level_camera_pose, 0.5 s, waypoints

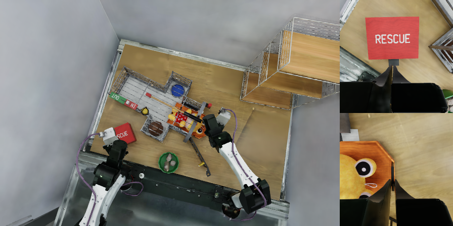R 233 1051 117, 20 87 45, 90 2 -44, 5. L -252 966 28, -24 75 61, 93 -1 37, 0. Camera 1117, 0 98 19, 100 0 0
R558763279520587545590502456005 L437741257476575561593499537000

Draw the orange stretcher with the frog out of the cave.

R573760272522587543590499456000 L436740257474575561592500539000
